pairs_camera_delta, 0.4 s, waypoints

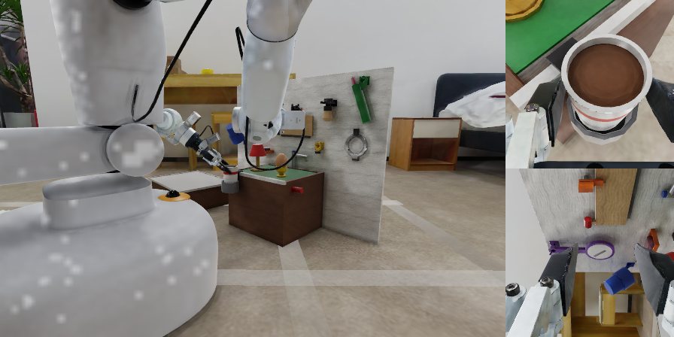R 95 -160 879, 27 -18 95, 1 98 18, 41. L -86 9 1051, 77 63 10, -2 19 -98, 57. Camera 448, 0 -98 -18

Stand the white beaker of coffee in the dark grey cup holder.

R: position x=+0 y=+0 z=+0 rotation rx=+0.0 ry=+0.1 rz=+0.0 grip=+1 | L: position x=-2 y=+14 z=+2 rotation rx=-0.1 ry=-0.2 rz=+0.4 grip=-17
